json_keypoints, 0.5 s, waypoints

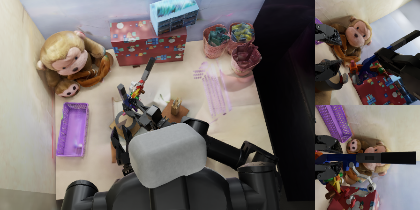R 426 125 221, 69 68 -26, 70 -71 0, 18. L 345 174 130, 97 19 13, 23 -82 -53, 35. Camera 6 15 1266, 35 -2 -93, -10 -99 -2
{"right": {"points": [343.8, 43.9, 252.5, 412.7, 138.8, 220.9, 439.4, 111.8, 220.9]}, "left": {"points": [228.4, 151.7, 114.7, 351.6, 151.7, 115.4, 339.0, 196.8, 144.5]}}

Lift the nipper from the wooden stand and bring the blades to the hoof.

{"right": {"points": [340.7, 45.7, 250.9, 415.2, 135.1, 219.8, 429.3, 121.0, 219.6]}, "left": {"points": [227.7, 152.6, 114.8, 351.0, 152.1, 115.3, 338.2, 198.1, 145.0]}}
